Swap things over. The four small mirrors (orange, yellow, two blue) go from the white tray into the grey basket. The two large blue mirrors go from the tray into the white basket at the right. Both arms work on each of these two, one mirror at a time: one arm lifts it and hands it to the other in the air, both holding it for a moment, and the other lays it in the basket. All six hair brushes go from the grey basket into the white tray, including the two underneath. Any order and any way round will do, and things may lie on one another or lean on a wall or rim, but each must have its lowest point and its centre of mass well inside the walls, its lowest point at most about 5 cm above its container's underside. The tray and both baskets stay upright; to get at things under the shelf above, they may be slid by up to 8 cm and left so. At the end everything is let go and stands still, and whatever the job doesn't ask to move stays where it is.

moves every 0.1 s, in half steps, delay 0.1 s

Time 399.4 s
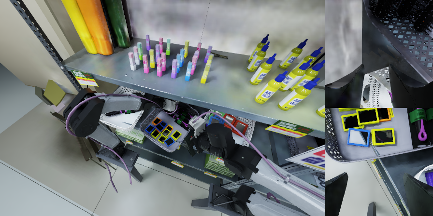C552 R535643314450556566577495563078 L498651385543566562481574435033

R613480469519510518507 L593540449501524508500
R603482466522510517500 L579542440499522509500
R589482464523510514500 L562542447499518507500
R580482463525510513500 L551546452497516508500
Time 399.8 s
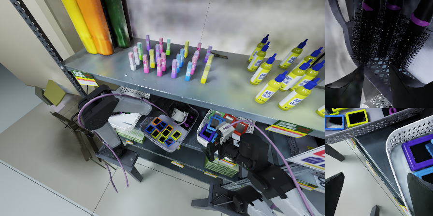C552 R556643308455548575586500551086 L512660375548569554466571439033

R564484466526510510500 L529540472498508505500
R549484468527508508500 L519532488
R526482476525500502500 L509520496
R514482483522496499500 L502516495
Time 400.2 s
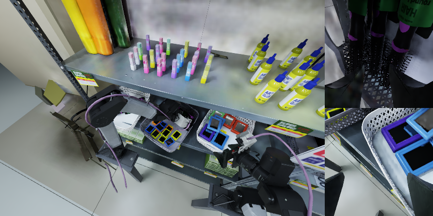C552 R570643302464541584592504538086 L518665371550570551461570440033

R501482493518492497500 L500512496
R499484498517492495500 L500510496
R498486501515494494500 L500510496
R503486501515498494500 L500510496
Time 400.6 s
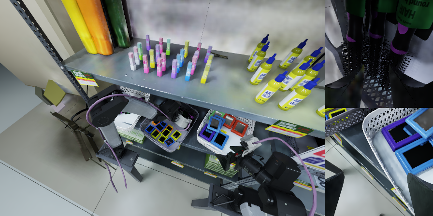C552 R570643301462538584592505539086 L518665371550571551461570440033

R503486503514498492500 L500510496
R505488502512498493500 L500510496
R506488504512500493500 L498506496
R506488504512500493500
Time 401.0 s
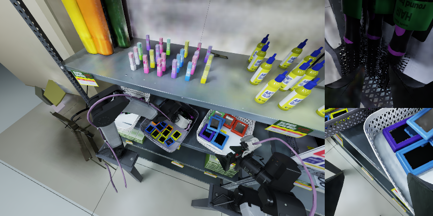C552 R570643300461537584591505540086 L518666371549571551461570440033

R506488504512500493500
R506488504512500493500
R506488504512500493500
R506488504512500493500
R506488504512500493500
R506488504512500493500
R506490504510500493500
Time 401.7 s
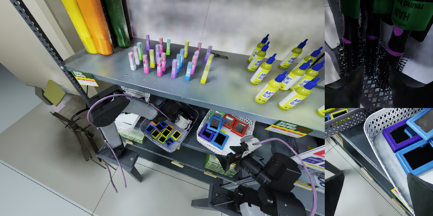C552 R570642300461536585591504541086 L518667371549571551461570440033

R505494502507500497500
R503496501
hold
hold
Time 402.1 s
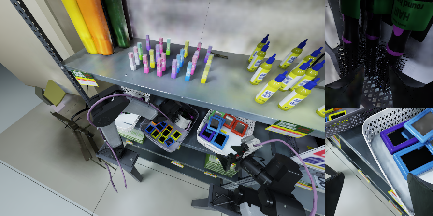C552 R570642301461534586591502540086 L518667371549571551461570440033

R501496502
R503496501
hold
hold
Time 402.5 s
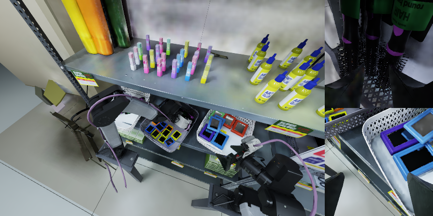C552 R570641301461534586591501541086 L518667371549571551461570440033

hold
hold
L499496494497506503500
L498494486495512504500
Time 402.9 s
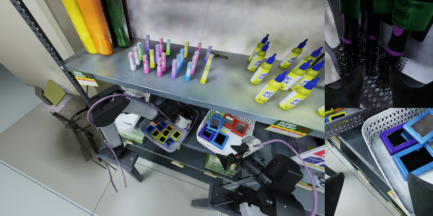C552 R571641301461534586591501541086 L518667371549571551461570440033

L508506477492524506500
L521512473491534504500
L524522479493532503500
L522532486493526503500
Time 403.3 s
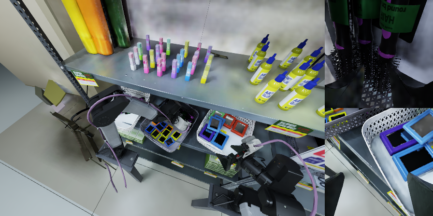C552 R571641301461533586591501541086 L518668368550574544454566441033

L515534494493518505500
L510534498495512504500
L507518501496508502500
L503510503498506501500
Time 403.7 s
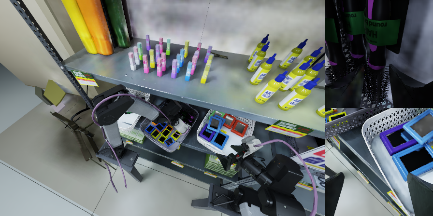C552 R571641301461533586591501541086 L521672367552576539449565444033

L501508502
L501508502
L501508502
L501508502
L501508502
L501508502
L501508502
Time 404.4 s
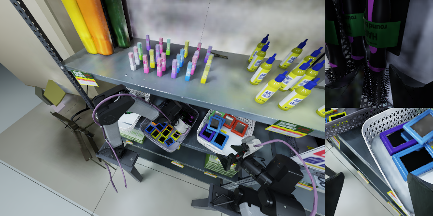C552 R571641301461533586591501541086 L521673367553576539448565444033

L501506502
hold
L501500502498502501468
L501500502498500501468
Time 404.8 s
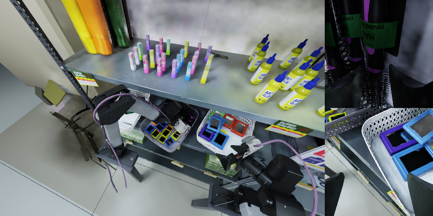C552 R571641301461533586591501541086 L521673367553576538447564444029

L500500500498500501475
L500500500497500499475
L500500500497500499475
hold
hold
